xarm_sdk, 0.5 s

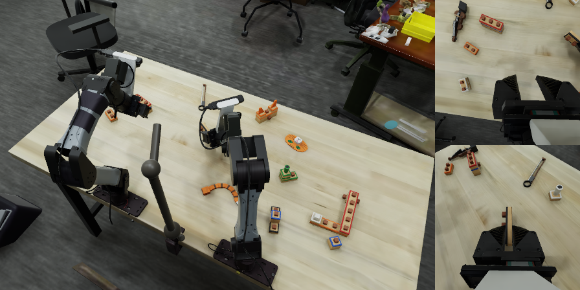R 379 89 70, 42 74 -53, 83 -55 -11, 15. L 231 302 215, 50 10 -86, 12 -99 -4, 51. Camera -382 -345 1064, 56 29 -78, 47 -88 0
right.set_servo_cartesian([378.6, 89.3, 69.7, -168.1, -56.9, 46.3])
right.set_gripper_position(139)
left.set_servo_cartesian([231.4, 302.4, 214.6, -177.2, -30.5, 5.3])
left.set_gripper_position(466)

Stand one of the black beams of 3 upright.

right.set_servo_cartesian([338.3, 26.7, 149.1, -137.6, -35.7, 23.1])
right.set_gripper_position(0)
left.set_servo_cartesian([265.4, 224.4, 204.0, -164.3, -34.0, -44.5])
left.set_gripper_position(471)
